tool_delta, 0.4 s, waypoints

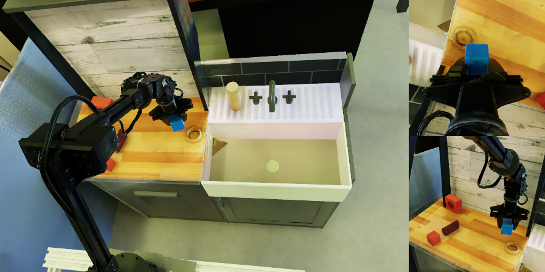R -193 616 392, -4 99 11, -97 -1 -26, 29. Camera 700, -17 87 47, 98 19 0

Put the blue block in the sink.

R569411537504501536471
